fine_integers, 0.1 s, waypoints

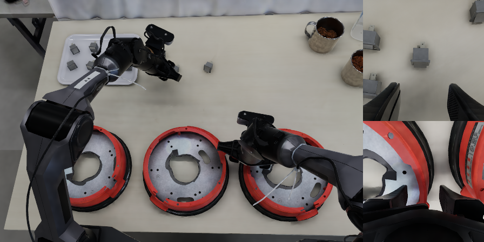R 232 -109 57, 10 -5 -99, 19 98 -3, 49. L 483 130 84, 37 -24 -90, -53 -85 1, 45. Camera 0 1 853, 38 8 -92, 6 -100 -7
23155,-10929,5680,2879,30233,-559,4879,48286,12979,8397,28214,-8116,6534,4487

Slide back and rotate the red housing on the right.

23266,-11056,5752,3024,30216,-507,3437,48273,12945,8471,28242,-8086,6533,4380
